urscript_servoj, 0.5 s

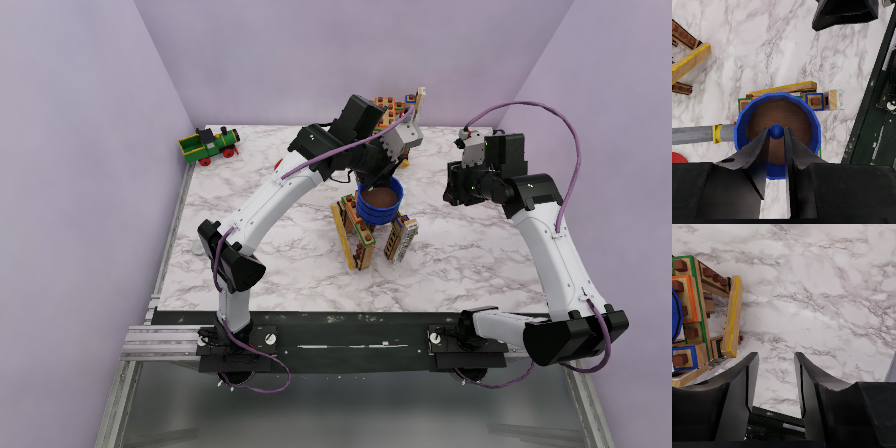R joints 9 69 77 -55 -5 -4, 300 -243 265, 65 19 -73, 27 -96 0, 39. L joints -47 108 126 -59 19 17, 298 -67 324, 26 -74 -62, -95 -32 0, 14. Camera -161 69 939, 48 -3 -87, -1 -100 2
servoj([0.1633, 1.2021, 1.3507, -0.9523, -0.0839, -0.0754]) # right
rq_move(139) # right
servoj([-0.8151, 1.8844, 2.1944, -1.0261, 0.3327, 0.2911]) # left
rq_move(213) # left

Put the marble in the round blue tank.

servoj([-0.8156, 1.8802, 2.1752, -1.0211, 0.3276, 0.2884]) # left
rq_move(233) # left
